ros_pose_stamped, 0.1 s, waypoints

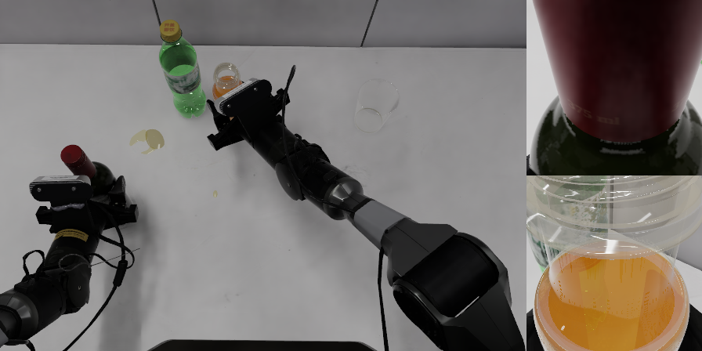R 502 79 133, 74 56 -38, 61 -80 0, 53. L 349 277 114, 84 3 -54, 4 -100 0, 61. Camera 92 10 858, 35 1 -94, 2 -100 0
right_pose: {position: {x: 0.5021, y: 0.0786, z: 0.1326}, orientation: {x: -0.787, y: -0.267, z: -0.528, w: 0.176}}
right_gripper: {position: 0.0534}
left_pose: {position: {x: 0.3494, y: 0.2774, z: 0.1142}, orientation: {x: -0.878, y: -0.019, z: -0.478, w: 0.008}}
left_gripper: {position: 0.0608}

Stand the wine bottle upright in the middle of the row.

right_pose: {position: {x: 0.5021, y: 0.0786, z: 0.1326}, orientation: {x: -0.788, y: -0.263, z: -0.528, w: 0.176}}
right_gripper: {position: 0.0486}
left_pose: {position: {x: 0.3607, y: 0.2778, z: 0.1427}, orientation: {x: -0.853, y: -0.019, z: -0.522, w: 0.008}}
left_gripper: {position: 0.0560}
